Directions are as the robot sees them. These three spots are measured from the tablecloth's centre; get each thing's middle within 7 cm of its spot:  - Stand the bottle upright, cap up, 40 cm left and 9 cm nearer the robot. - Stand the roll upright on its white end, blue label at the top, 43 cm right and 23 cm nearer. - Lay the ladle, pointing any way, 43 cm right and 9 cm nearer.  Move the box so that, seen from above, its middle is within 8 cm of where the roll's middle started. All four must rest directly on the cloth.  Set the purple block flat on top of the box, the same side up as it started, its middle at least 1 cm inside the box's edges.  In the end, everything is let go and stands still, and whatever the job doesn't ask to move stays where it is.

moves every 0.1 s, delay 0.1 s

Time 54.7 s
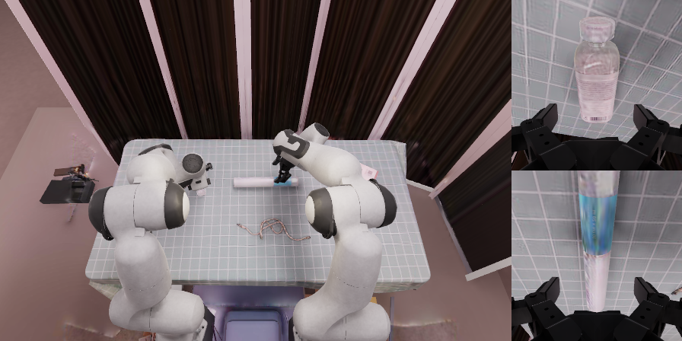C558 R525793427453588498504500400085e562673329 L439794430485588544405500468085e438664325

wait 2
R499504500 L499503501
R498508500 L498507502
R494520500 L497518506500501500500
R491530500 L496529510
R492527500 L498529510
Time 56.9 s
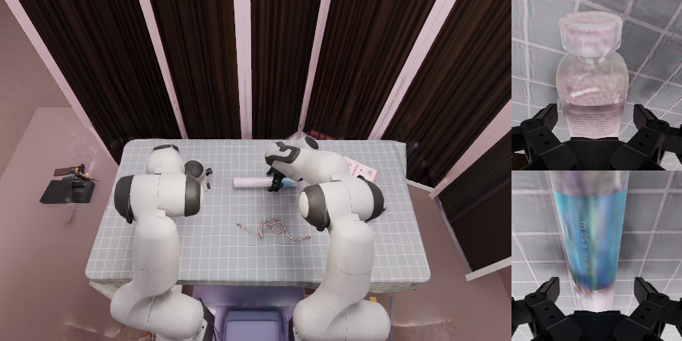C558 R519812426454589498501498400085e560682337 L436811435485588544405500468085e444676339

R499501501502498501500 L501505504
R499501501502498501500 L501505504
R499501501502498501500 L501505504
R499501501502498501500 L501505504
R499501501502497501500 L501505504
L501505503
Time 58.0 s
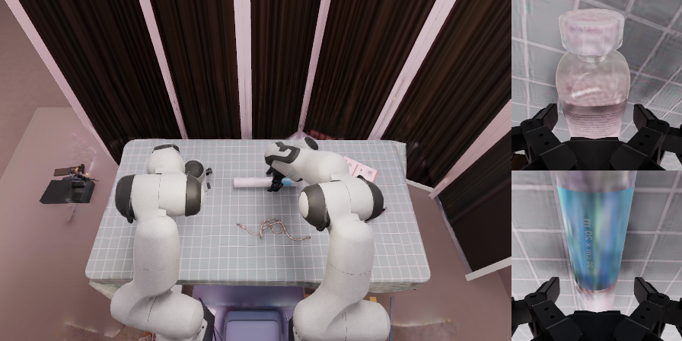C558 R519812426453588498503500400085e560682338 L436811435485588545405499469085e444677340

L501504502
L501504502
L501504502
L500503502
L500502502
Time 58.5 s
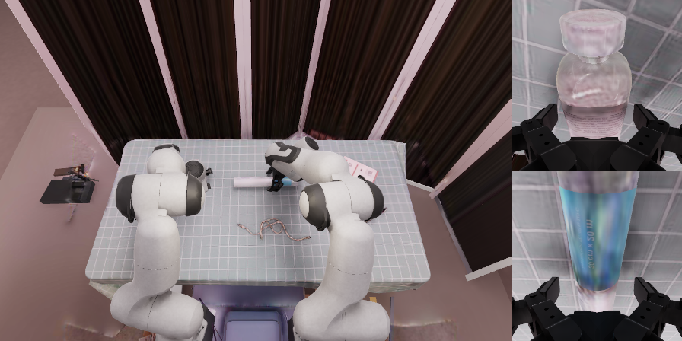C558 R519812427453588499503500400085e560682338 L436812435485588545405500469085e444677340

hold
hold
hold
hold
R501500500500500499460 L500500500500501500460
R501500500500500499460 L500500500500501500460
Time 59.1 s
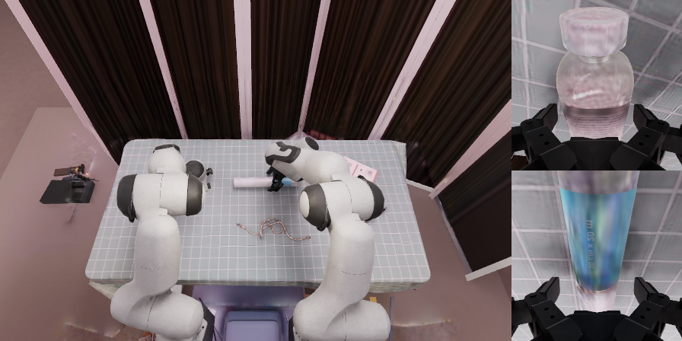C558 R519812427453588499503500400084e560682338 L436812436485588545405500469084e445678341

R501500500500500499460 L500500500500501500460
R501500500500500499460 L499500500500501500460
R501500500500500499460 L500500500500500500460
R500500499500500499460 L500500500500500500460
R500500499500500499460 L500500500500500500460
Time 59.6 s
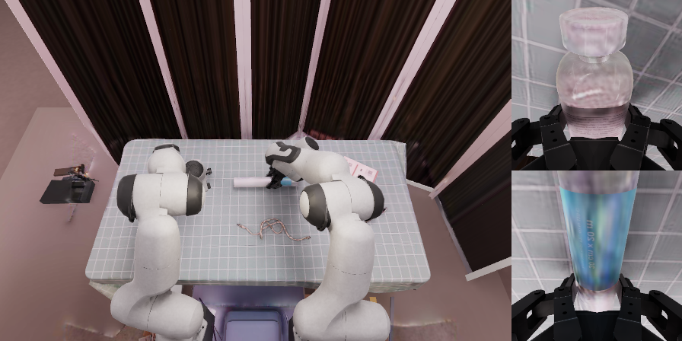C558 R519812427453588499503500400044e560682338 L436812436485588545405500469060e444678341

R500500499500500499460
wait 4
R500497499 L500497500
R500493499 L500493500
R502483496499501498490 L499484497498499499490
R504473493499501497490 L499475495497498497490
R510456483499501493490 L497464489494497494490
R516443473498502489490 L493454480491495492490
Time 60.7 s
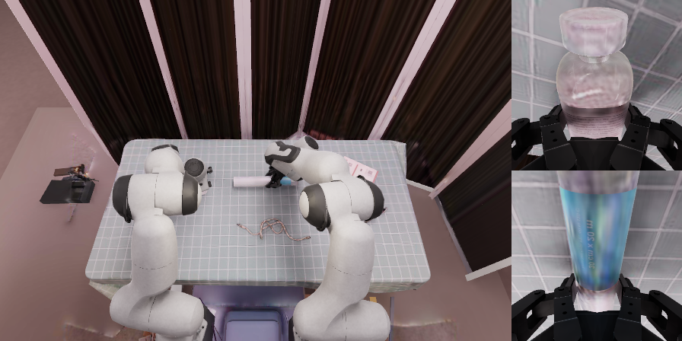C558 R519810427453589500503501400044e560680336 L438812437487589544406502467060e440676339

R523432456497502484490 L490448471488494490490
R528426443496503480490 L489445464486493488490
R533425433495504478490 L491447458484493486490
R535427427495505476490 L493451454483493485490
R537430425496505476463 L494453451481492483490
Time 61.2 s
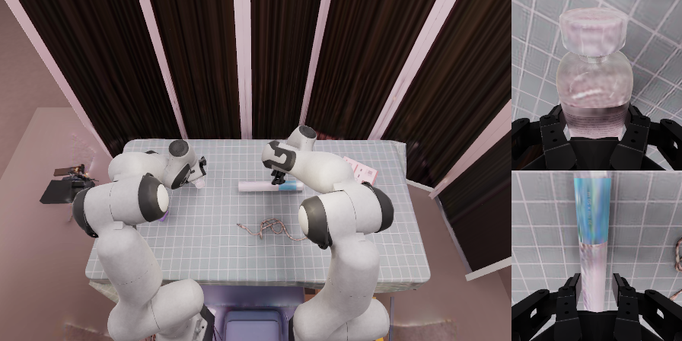C558 R526789417473596498501498400032e557666320 L435797434498596529412512455060e424668329

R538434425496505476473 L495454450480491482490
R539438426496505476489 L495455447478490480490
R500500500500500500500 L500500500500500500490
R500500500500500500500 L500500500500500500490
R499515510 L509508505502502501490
